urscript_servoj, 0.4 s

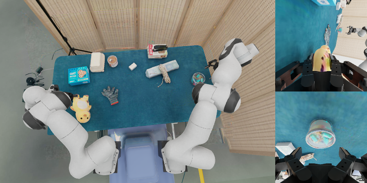R joints -14 54 -35 -68 46 82 -22, 570 -550 139, -13 56 -82, -97 -25 -2, 85. L joints 37 55 18 -89 -49 73 21, 414 510 59, 4 -95 -32, 13 -32 94, 32. Camera 75 20 1170, 32 -1 -95, -2 -100 0
servoj([-0.2522, 0.9398, -0.6157, -1.1855, 0.7989, 1.4269, -0.3810]) # right
rq_move(0) # right
servoj([0.6514, 0.9532, 0.3196, -1.5531, -0.8587, 1.2657, 0.3666]) # left
rq_move(158) # left

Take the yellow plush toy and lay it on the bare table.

servoj([-0.3041, 0.9954, -0.6049, -1.0826, 0.7995, 1.3816, -0.3519]) # right
rq_move(1) # right
servoj([0.6542, 0.9660, 0.3159, -1.5425, -0.8602, 1.2723, 0.3689]) # left
rq_move(254) # left
